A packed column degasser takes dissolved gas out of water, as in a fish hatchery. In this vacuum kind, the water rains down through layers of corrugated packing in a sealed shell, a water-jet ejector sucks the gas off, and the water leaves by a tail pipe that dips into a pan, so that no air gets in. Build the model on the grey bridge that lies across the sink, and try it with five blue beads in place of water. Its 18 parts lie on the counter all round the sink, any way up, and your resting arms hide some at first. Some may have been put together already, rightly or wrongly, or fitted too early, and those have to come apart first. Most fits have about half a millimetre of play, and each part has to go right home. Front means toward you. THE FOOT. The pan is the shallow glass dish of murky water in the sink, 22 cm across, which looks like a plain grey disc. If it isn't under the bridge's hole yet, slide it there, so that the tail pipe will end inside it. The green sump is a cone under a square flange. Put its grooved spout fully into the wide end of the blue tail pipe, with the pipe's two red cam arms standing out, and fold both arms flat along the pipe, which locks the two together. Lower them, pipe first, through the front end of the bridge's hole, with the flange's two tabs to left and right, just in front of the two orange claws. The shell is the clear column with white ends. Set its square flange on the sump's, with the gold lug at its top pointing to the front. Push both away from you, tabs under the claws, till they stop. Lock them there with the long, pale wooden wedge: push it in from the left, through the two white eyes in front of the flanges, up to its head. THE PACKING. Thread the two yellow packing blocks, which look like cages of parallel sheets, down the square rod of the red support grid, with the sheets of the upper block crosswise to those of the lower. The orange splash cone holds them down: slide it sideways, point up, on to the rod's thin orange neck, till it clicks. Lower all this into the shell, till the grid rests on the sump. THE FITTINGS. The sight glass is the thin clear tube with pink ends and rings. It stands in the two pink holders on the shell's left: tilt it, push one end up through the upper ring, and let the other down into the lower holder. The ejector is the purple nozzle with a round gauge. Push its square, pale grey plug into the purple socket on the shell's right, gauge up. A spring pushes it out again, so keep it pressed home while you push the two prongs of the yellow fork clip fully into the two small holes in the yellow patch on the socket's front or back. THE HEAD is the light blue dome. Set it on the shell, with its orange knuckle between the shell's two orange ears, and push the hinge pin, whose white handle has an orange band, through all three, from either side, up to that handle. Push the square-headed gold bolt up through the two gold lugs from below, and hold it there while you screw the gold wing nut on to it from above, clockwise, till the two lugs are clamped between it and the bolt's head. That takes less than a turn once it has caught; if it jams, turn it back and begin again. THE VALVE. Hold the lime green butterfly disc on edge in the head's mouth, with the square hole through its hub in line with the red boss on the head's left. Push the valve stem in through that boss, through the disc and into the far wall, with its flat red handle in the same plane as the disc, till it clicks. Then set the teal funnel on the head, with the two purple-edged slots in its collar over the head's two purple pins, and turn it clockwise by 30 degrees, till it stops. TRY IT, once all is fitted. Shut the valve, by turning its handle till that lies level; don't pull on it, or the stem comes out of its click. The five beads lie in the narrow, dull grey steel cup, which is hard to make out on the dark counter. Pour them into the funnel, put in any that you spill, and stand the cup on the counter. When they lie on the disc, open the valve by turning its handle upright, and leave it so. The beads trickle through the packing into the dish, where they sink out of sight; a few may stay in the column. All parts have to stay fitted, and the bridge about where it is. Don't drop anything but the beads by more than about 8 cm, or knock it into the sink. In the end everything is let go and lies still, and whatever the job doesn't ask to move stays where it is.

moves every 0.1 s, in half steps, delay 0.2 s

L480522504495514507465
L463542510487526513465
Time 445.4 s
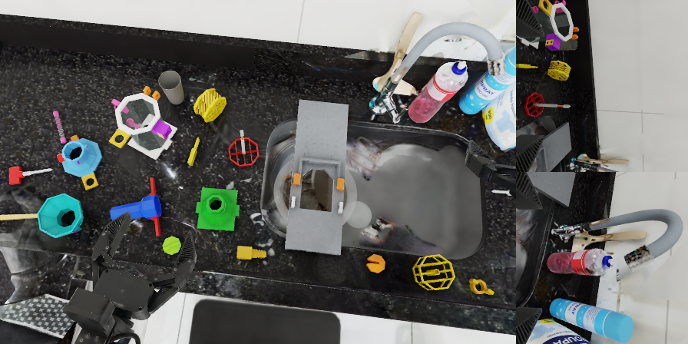C572 R607660323489560579599502512103e589649203 L462658287528527592596500471104e417603156

L449552514486532520469
L451548513488532519485
L447550516486532520500
L448550518486532518500
L448548518488532517500
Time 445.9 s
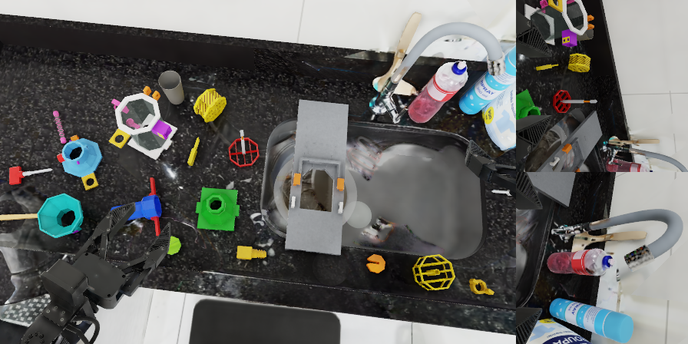C572 R607660323489560579599502512103e589649203 L453669289545541579586505449069e404602165

L448550518488532519500
L448550518488532519500
L448548520488532517500
L448548520486532518500
L450546519486532518500
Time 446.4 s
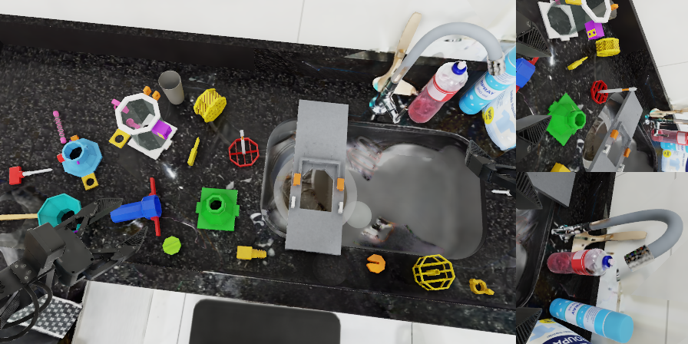C572 R607660323489560579599502512103e589649203 L441683291557558558566509426069e390601181

L450546521488532517500
L450548519488534517500
L469530513493520511500
L473524515495516509500
L475532507491520509500
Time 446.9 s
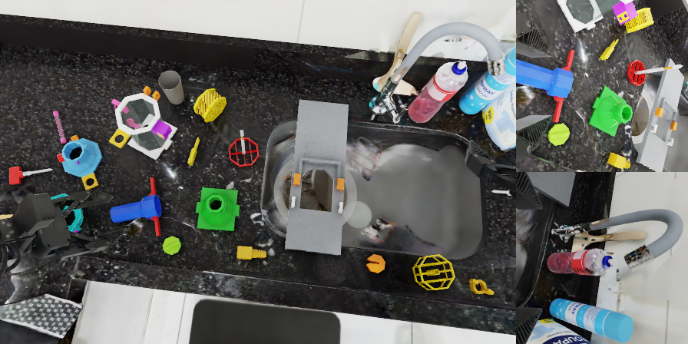C572 R607660323489560579599502512103e589649203 L429695294561572534543506410069e381600202

L467532514491520511500
L483514512497512506500
L485510510497510506500
L487514505497512506500
L483514508497510506500
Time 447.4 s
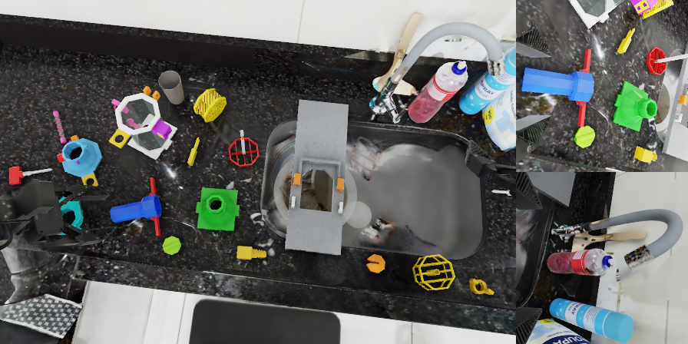C572 R607660323489560579599502512103e589649203 L423701295560577521530503405069e379598215

L487510507496508504500
L489508507496508502500
L491508509498508502500
L489506511498506504500
L491506511498506504500
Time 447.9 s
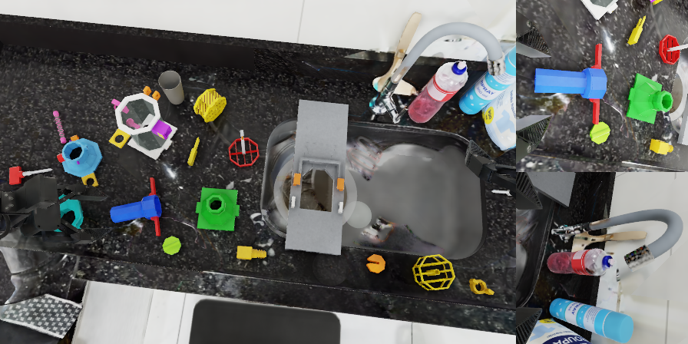C572 R607660323489560579599502512103e589649203 L420705295558580513522500403069e379598222

L493504509
L499500506
hold
hold
hold
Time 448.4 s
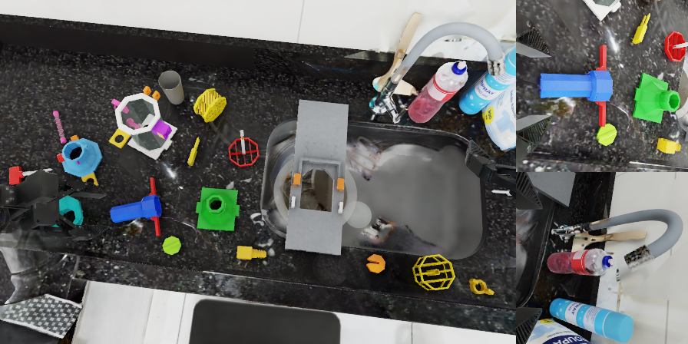C572 R607660323489560579599502512103e589649203 L418706297557582510519499402069e379600224

hold
L513510505502500500479
L521522508502502498479
L521518508502502498483
L517514512502498498494
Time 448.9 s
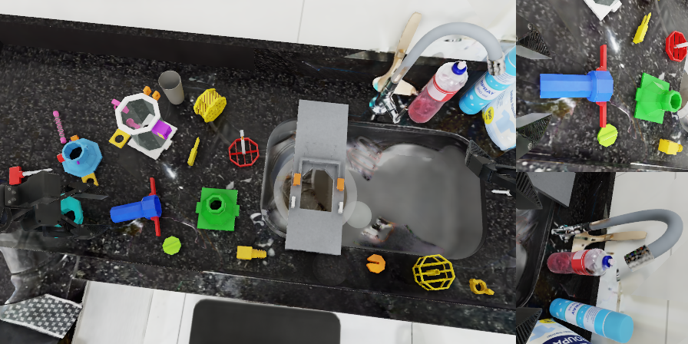C572 R607660323489560579599502512103e589649203 L419707297556582510519500402059e380601224

L515516508
L516518502
L508510503
L506510503
L506512501
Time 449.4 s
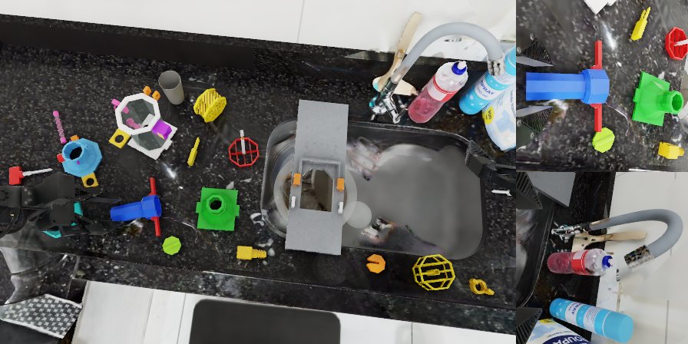C572 R607660323489560579599502512103e589649203 L423711298557581511519500402049e382607223

L510514499
L508514501
L508514501
L506508501
L502504500
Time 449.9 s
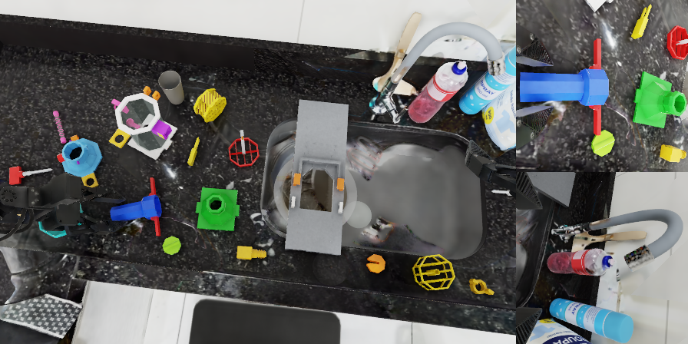C572 R607660323489560579599502512103e589649203 L425714298557581511519500402049e383610223

hold
hold
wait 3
L502500500500500500470
L502500500500500500470
L500500500500500500477
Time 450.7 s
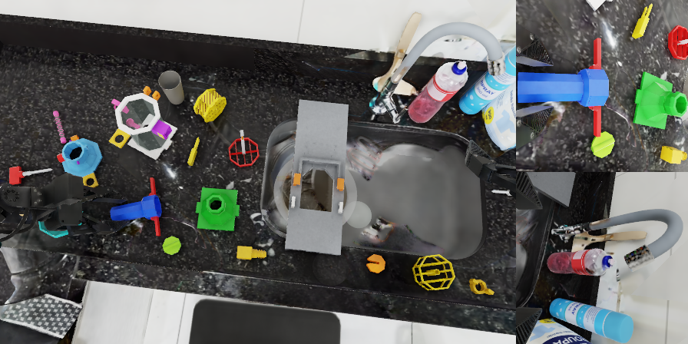C572 R607660323489560579599502512103e589649203 L425715299557581511519500402045e384611223

L500500500500500500486
L500500500500500500486
L500500500500500500486
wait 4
R471512495502492502500 L502482500502502500490
R445522490502482502500 L504464500504504500490
R428534484500478504500 L500452500504506502490
R453524489500486502500 L498468498
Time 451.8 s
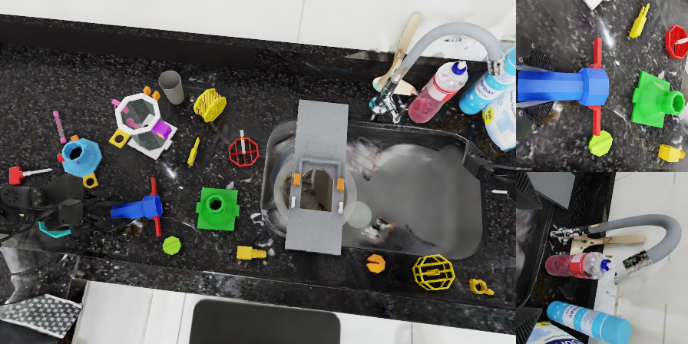C572 R604661322486559580599502516103e589649201 L426713299558581511518501402034e383610223

R450526487500484502500 L504478496506510501490
R438528489502480502500e509492467 L512482497512516499490
R428536484500478504500e512490462 L512478499516520500490
R456528485498486500500 L506486501510512501490
R454526487500486500500 L506488501510514501490
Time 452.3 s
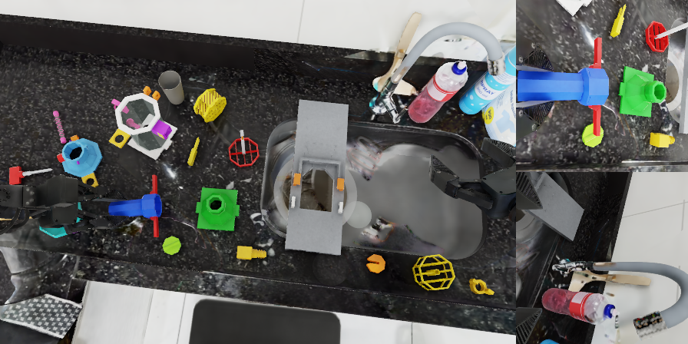C572 R590666321473556578595503530103e587648194 L428706298559580512511507401034e381603224

R442526488502482502500 L512486501514518499490
R430536483500478504500 L512484503516518498490
R452526487500484502500e515492486 L508490503510510499490
R452526487500484502500e519490488 L508488503510512499490
R444528486500482500500 L513484505514516499490
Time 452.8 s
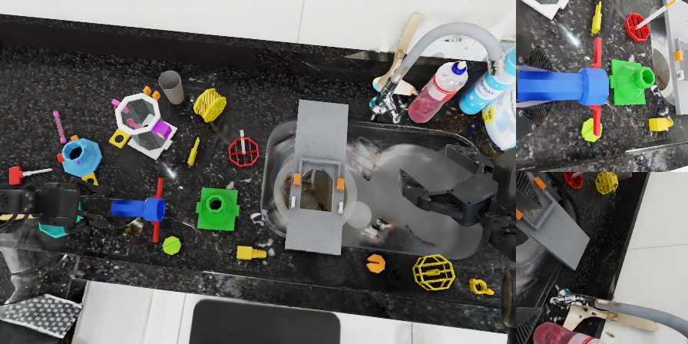C572 R575672317459555573589504546103e588647189 L430702298561579512495519402034e380603224

R430534483500478502500 L515482504516518498490
R451524489500484502500 L509488505512512499490
R453526489500486502500 L509488505512512499490
R442526488502482502500 L512486503514514500490
R430532483500478502500 L515484504516518500490
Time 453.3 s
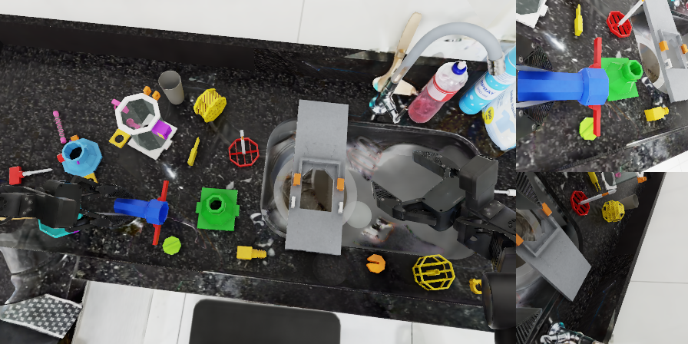C572 R562678315448553567581504559103e591646187 L433699298563577512483529406034e381604224

R455524489500484500500 L510486503510514499490
R453520491502484502500 L509486507512512499490
R443524490502480502500 L512486503514516499490
R430530485502478502500 L515482504516518498490
R453518493502486500500 L509488507512510499490
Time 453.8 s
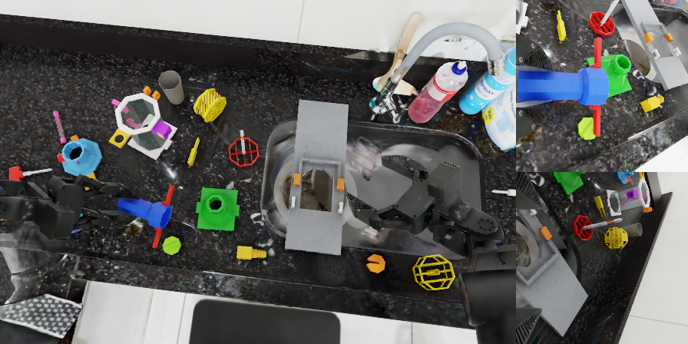C572 R548684312438551559571505571103e591646189 L436697298565575512470540413034e381605225

R453520491502484502500 L511486505512510499490
R443522492502480502500 L512484503514516499490
R432530487502478502500 L515482504516518498490
R453516493502486502500 L509486509512510499490
R451520493502486502500 L511486507512512499490
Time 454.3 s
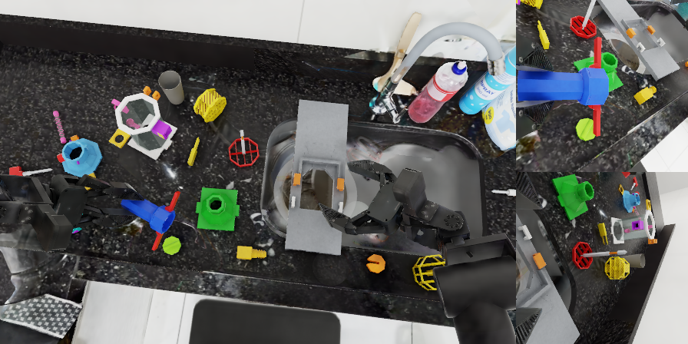C572 R536689309429549550560504580103e591647192 L439694298566574512460548422034e382606225

R441522492502480502500 L513484505514516499490
R428526488502478502500 L515482506516518498490
R453516495502486502500 L511486507512512499490
R449518491502484502500 L511486507512512499490
R441522492502480502500 L512486503516516498490
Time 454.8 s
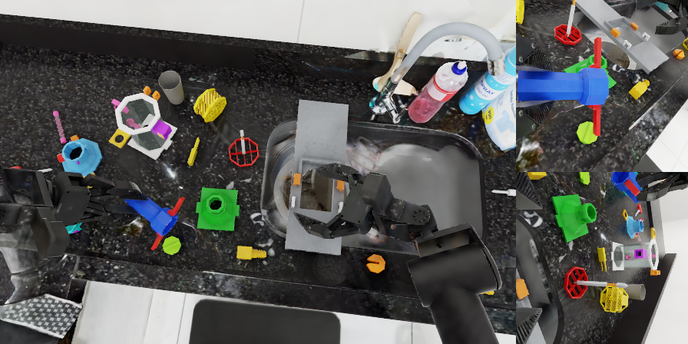C572 R521695307421547539546503589103e589648198 L441691298568572511450557434034e383608227

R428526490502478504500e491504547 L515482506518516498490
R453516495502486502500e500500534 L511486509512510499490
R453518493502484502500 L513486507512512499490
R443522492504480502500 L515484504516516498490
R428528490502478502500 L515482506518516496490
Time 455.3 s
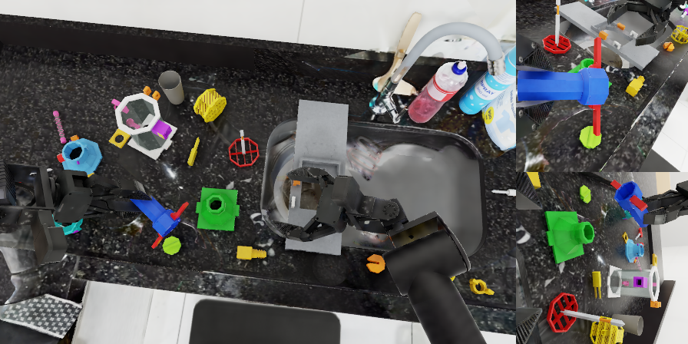C572 R507701304415545527531503595103e586650207 L444689298570571510443564449034e384610228

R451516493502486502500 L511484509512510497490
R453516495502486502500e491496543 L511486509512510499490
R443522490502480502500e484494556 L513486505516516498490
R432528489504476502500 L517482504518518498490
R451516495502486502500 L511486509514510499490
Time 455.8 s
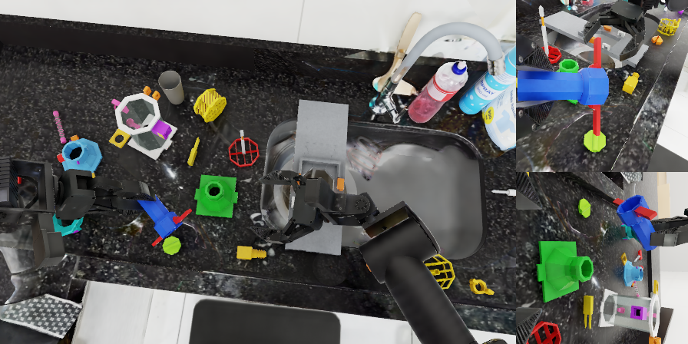C572 R495706302411543516519501598103e582650216 L447687298571569510438569462034e385612229

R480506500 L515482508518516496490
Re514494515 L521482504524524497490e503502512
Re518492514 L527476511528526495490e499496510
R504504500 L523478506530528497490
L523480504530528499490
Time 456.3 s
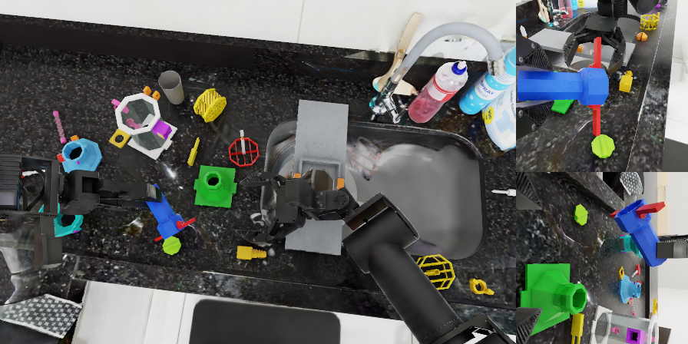C572 R485709300409541508509500600103e578649224 L451684299574566508435575487034e387615231

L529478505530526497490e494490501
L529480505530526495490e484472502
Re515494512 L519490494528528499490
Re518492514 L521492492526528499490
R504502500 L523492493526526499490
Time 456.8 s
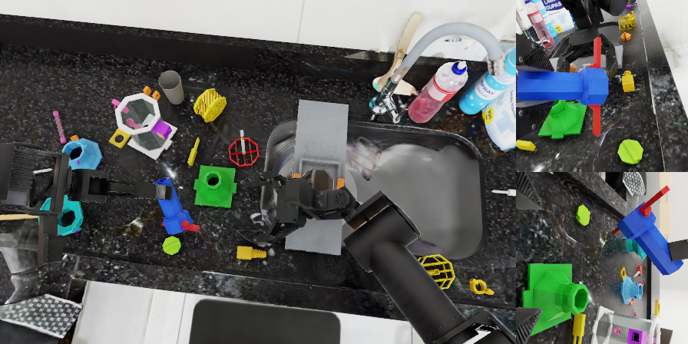C572 R486709300410542507508500600103e579649225 L456680300578563508437575520034e386614232

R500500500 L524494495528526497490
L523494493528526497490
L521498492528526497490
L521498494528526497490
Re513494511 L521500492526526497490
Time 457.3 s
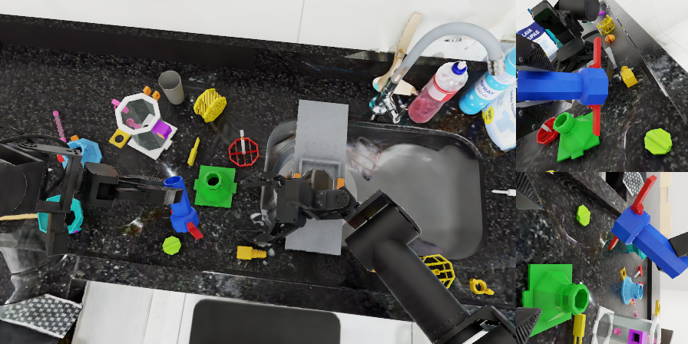C572 R486710300410542507508500600103e581648227 L462678301581559505449566555034e385611230

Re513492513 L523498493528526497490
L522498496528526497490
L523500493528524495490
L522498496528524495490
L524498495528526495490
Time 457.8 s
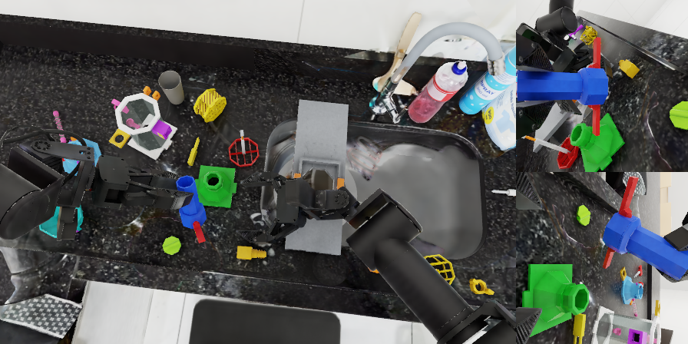C572 R486710300410542507508500600103e583647228 L468677301583556502466549581034e384611230

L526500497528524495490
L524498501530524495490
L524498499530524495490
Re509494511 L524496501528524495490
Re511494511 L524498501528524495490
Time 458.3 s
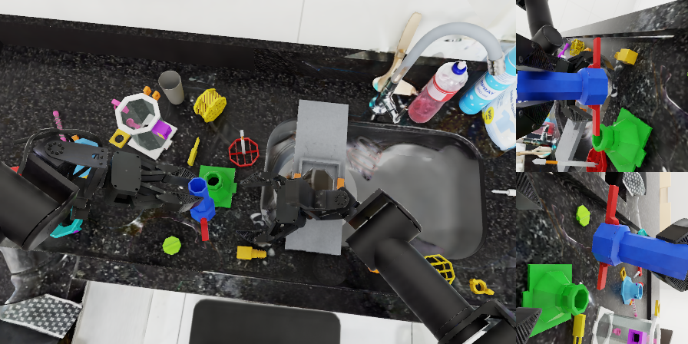C572 R486710300410542507508500600103e583647228 L474677300585553497488525596034e386614229

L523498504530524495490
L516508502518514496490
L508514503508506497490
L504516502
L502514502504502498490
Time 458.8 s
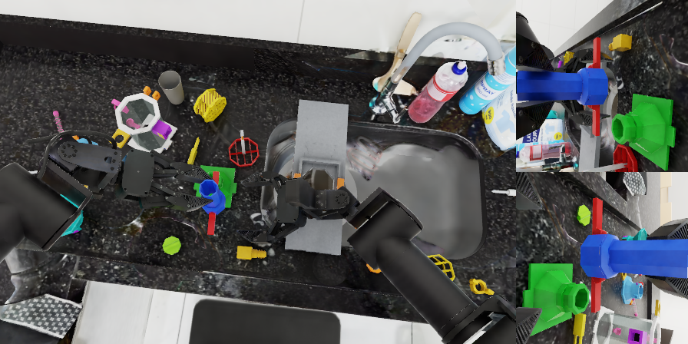C572 R486710300410542507508500600103e584646229 L478678300586551493506505600034e389619230

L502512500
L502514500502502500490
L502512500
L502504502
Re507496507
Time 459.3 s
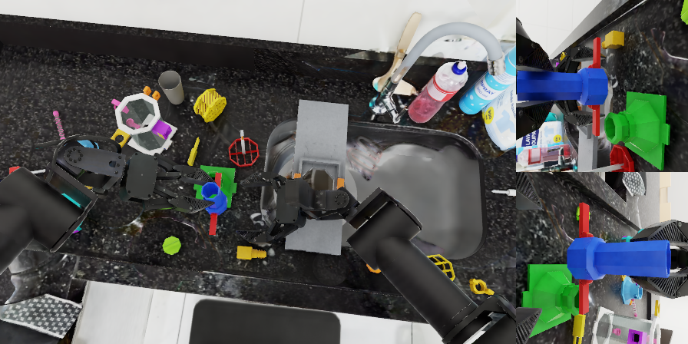C572 R486710300410542507508500600103e584646230 L479682300586551493507502600034e391621230

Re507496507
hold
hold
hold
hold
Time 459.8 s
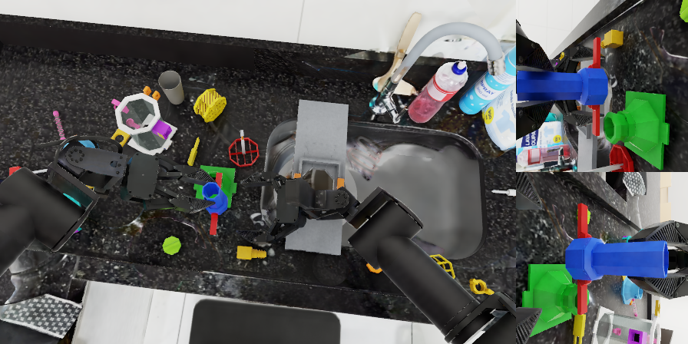C572 R486710300410542507508500600103e585645230 L479682301586551492508502600034e391622231

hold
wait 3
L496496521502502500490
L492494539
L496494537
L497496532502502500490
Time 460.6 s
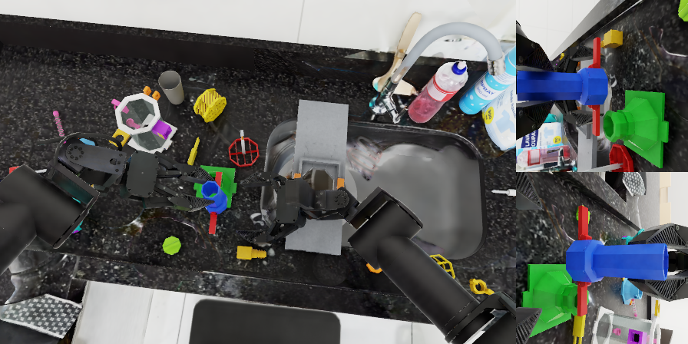C572 R486710300410542507508500600103e585645230 L478682302586550491509502600034e392623232

L495500529
L495498533
L498498522
L498502516
L498504516
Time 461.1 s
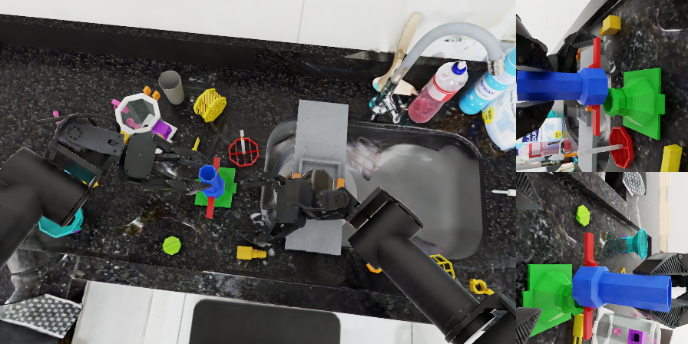C572 R486710300410542507508500600103e585645230 L477682310586550491510502600034e395625237

L498504516
L498502516500502500490e504496520
L498502516e502494522
L496502517
L495498511
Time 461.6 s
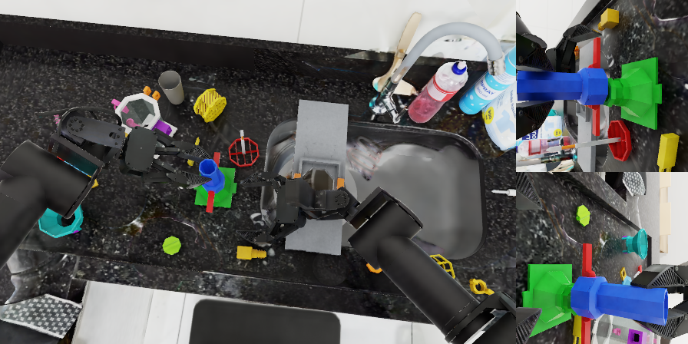C572 R486710300410542507508500600103e585645230 L477683313586550490510502599034e397626240

L498498504
hold
hold
L500502500
L500504498
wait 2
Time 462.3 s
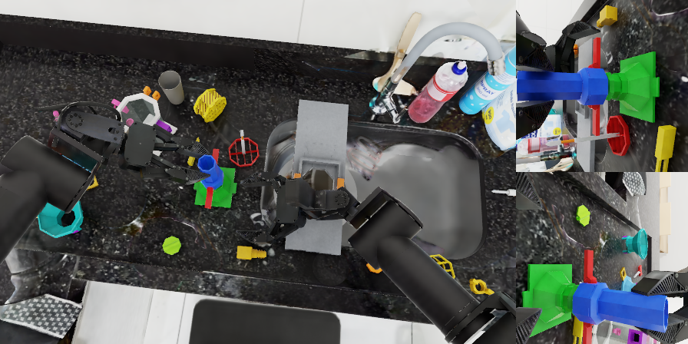C572 R486710300410542507508500600103e585645230 L476683315586550490511502599034e398626242

L500508500
L500510500
L500510498
L500506500e497492506
L500508500e497492508
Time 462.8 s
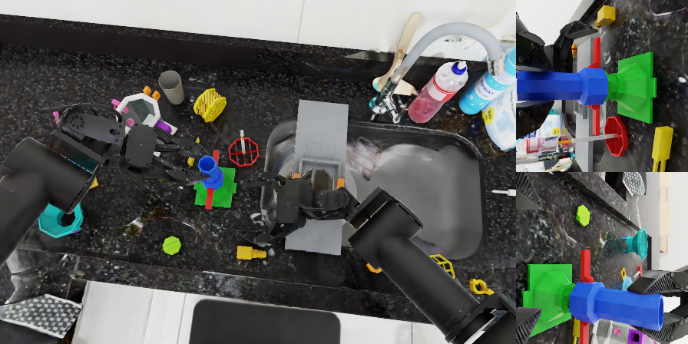C572 R486710300410542507508500600103e585645230 L476684315586550490510502599034e398626242

L496508500
L496510502
L496512502
L498512502
L500512500
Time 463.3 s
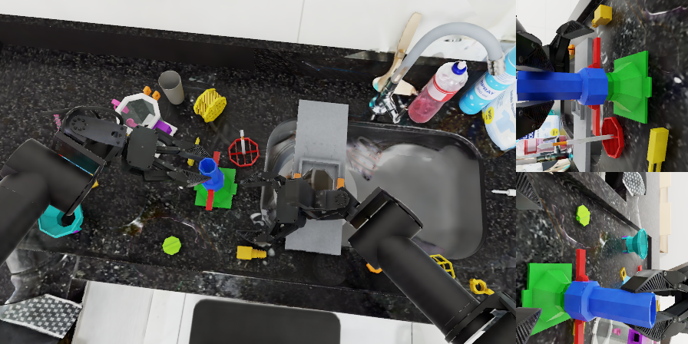C572 R486710300410542507508500600103e585645230 L476687314586550490511502599034e398626243

L500514500
L500512500
L500508502
L500506502
L502504500e497494508
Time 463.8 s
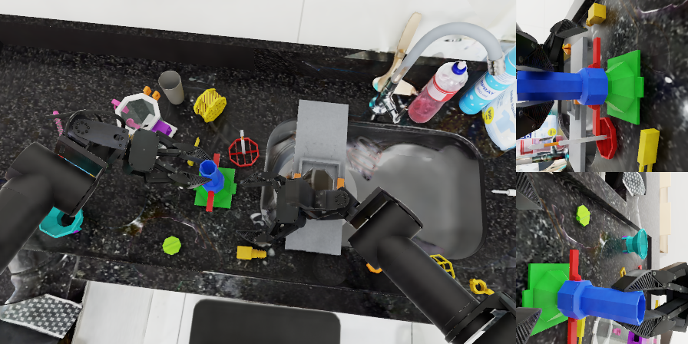C572 R486710300410542507508500600103e585645230 L476689314586550490510502599034e399627243

L500504500e497492508
L496502500
L494502503
L494502503
L494502503
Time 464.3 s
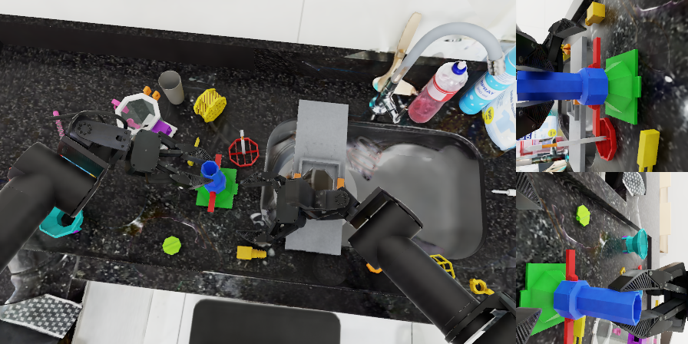C572 R486710300410542507508500600103e585645230 L477690314586550490511501599034e399627244

L496502500
hold
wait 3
L504500483
L507498469
L509500455
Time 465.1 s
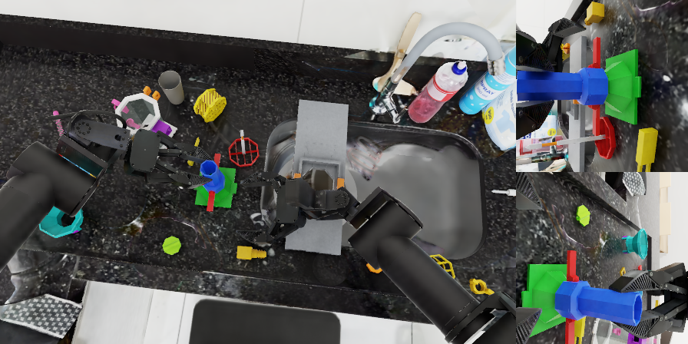C572 R486710300410542507508500600103e585645230 L476690314586550491510501599034e399626244

L509500457
L507500469
L507500473
L507500475
L507500475
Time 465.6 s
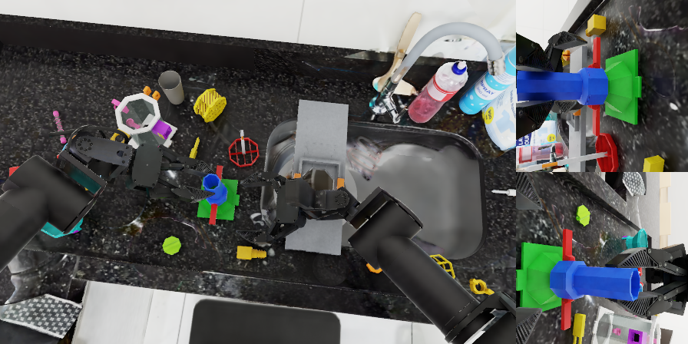C572 R486710300410542507508500600103e585645230 L478690307586551491510501599034e395624239

L506500479
L504500485
L502500486
L504500483
L506502481
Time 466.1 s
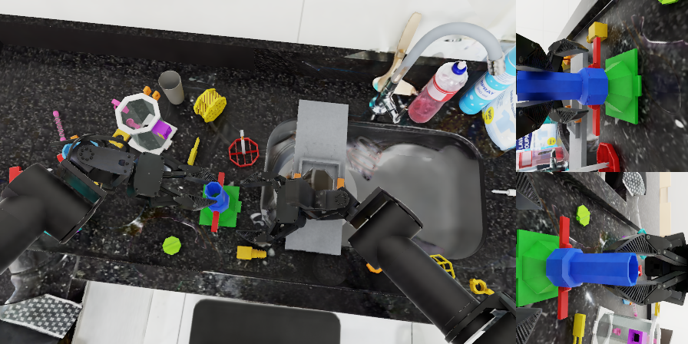C572 R486710300410542507508500600103e585645230 L479690303586551491510501599034e393622237

L504502485
L503502490
L501500494
L501500494
L502502496
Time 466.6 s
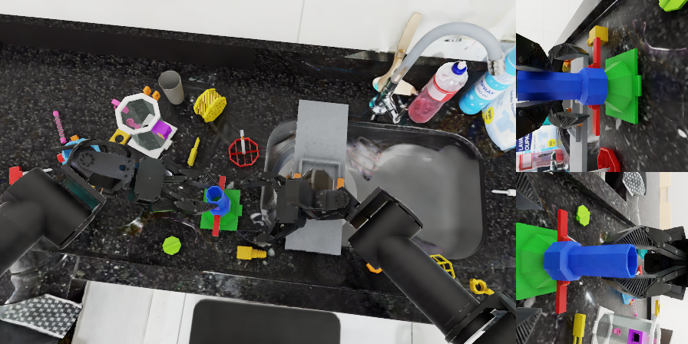C572 R486710300410542507508500600103e585645231 L480690301586551491510501599034e392622236

L502502496
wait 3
R482512504
R466522506500498502500
R452522503
R454522503
R452518503
R452518503
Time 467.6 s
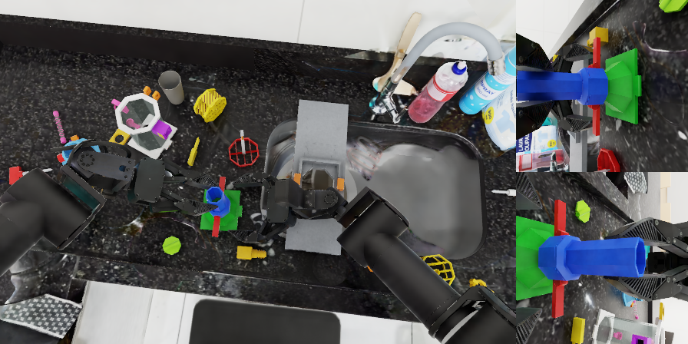C572 R480714301409541507508500600103e578646234 L480690301586551491510501599034e392621236

R468496501
R488478499
R498468500e536496500
R498466498e536494500
R498466496
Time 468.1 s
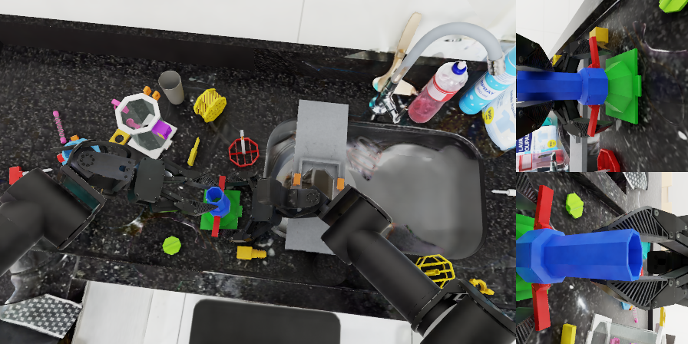C572 R473714302409542507508501600103e573646236 L480690300586551490510501599034e392621236

R496462498
R496462498
R496464498
R496478500
R498492500
